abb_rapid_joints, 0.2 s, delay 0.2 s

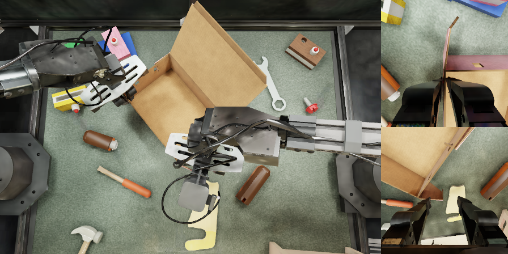R joints -9 20 -1 13 71 -87, 21 -20 104, -24 5 -97, -24 -97 1, 45. L joints 30 6 25 2 58 -99, 183 166 72, 1 -1 -100, 64 -77 2, 3. Camera -1 2 712, 18 1 -98, 1 -100 0
T_ROB_R: MoveAbsJ [-9.1,20.4,-0.6,13.1,70.6,-86.9], vmax, fine, tool0;
T_ROB_R: g_MoveTo 45.2;
T_ROB_L: MoveAbsJ [30.3,6.3,25.0,2.3,58.4,-98.6], vmax, fine, tool0;
T_ROB_L: g_MoveTo 2.5;

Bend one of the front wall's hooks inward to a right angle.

T_ROB_R: MoveAbsJ [-6.2,20.6,-3.0,8.6,70.3,-64.8], vmax, fine, tool0;
T_ROB_R: g_MoveTo 46.0;
T_ROB_L: MoveAbsJ [30.3,6.5,25.2,2.2,58.8,-98.4], vmax, fine, tool0;
T_ROB_L: g_MoveTo 0.0;
